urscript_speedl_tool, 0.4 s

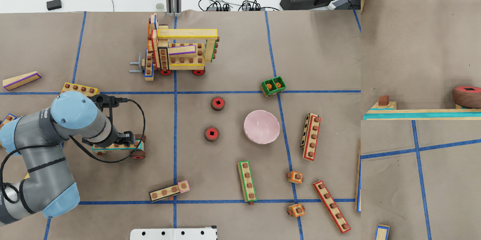R 771 612 260, 5 100 -8, 99 -6 -13, 88. L -207 741 190, 4 100 2, 100 -4 2, 77. Camera 805, 0 94 35, 100 0 0

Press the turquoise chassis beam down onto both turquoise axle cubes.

speedl(in_tool([0.000, 0.000, 0.000, 0.00, 0.00, 0.00]), a=5) # right
rq_move(0) # right
speedl(in_tool([0.000, 0.000, 0.000, 0.00, 0.00, 0.00]), a=5) # left
rq_move(146) # left
